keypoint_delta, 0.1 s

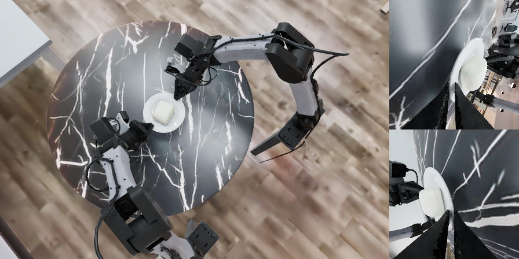R -61 849 333, -54 66 -53, 44 75 49, 10. L -158 850 217, 48 67 57, 45 -74 50, 11. Camera 910, 0 97 24, 100 0 0

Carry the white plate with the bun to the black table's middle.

R472518511512508496509499490 L473518516507507486511499491
